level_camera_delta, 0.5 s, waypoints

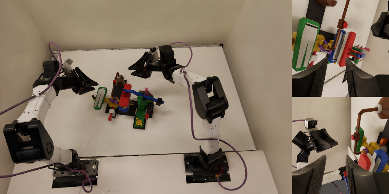R -74 737 589, -94 24 26, 23 97 -7, 35. L -259 747 504, 60 58 55, 58 -79 20, 33. Camera 945, -1 86 51, 100 1 0

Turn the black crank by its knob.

R559453396520536434501 L500500500500500500500
